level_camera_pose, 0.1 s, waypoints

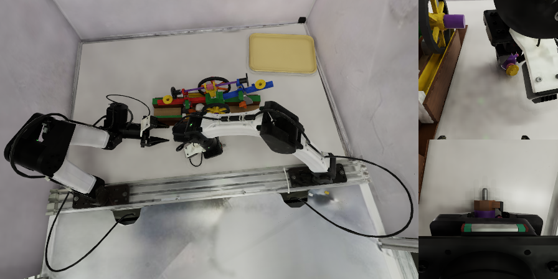R 10 867 293, 25 97 8, 26 2 -97, 39. L -174 805 330, 95 31 3, 3 0 -100, 52. Camera 885, -1 93 36, 100 2 0
R503717323525597508526502403039 L456701333595531503503500400052

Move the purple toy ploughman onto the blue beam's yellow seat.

R504717323527596507526500403033 L456701333595530503503500400052
